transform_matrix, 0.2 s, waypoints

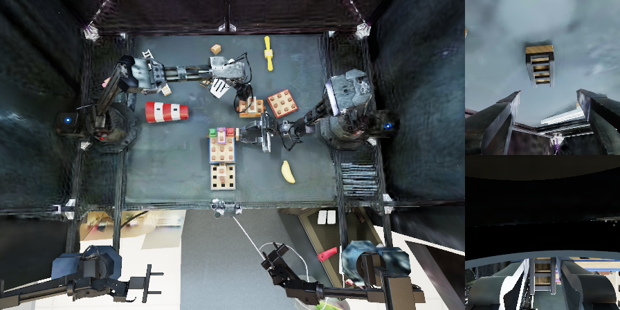R -43 -53 43, -2 97 -24, -100 -1 5, 31. L 168 60 68, 24 43 -87, -86 51 2, 54. Camera -310 -5 1035, 19 -1 -98, -1 -100 1
right matrix: -0.050 -0.999 -0.022 -0.043 -0.242 -0.009 0.970 -0.053 -0.969 0.054 -0.242 0.043; gripper: 0.031
left matrix: -0.449 -0.862 0.237 0.168 -0.745 0.507 0.433 0.060 -0.493 0.018 -0.870 0.068; gripper: 0.054

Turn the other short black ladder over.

right matrix: -0.056 -0.998 -0.020 -0.042 -0.234 -0.006 0.972 -0.051 -0.971 0.059 -0.233 0.045; gripper: 0.020
left matrix: -0.435 -0.866 0.246 0.174 -0.747 0.499 0.440 0.062 -0.504 0.007 -0.864 0.067
